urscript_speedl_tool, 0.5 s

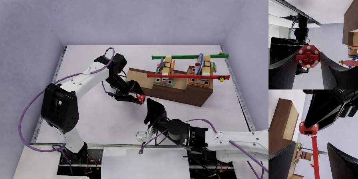R 53 643 296, -70 20 68, -19 -98 9, 64. L 14 660 337, 63 71 -32, 42 3 91, 42. Camera 836, -2 86 51, 100 2 0

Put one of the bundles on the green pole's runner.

speedl(in_tool([0.001, -0.005, 0.036, -0.06, 0.04, 0.03]), a=5) # right
rq_move(5) # right
speedl(in_tool([-0.003, 0.002, -0.002, 0.00, 0.00, 0.00]), a=5) # left
rq_move(255) # left
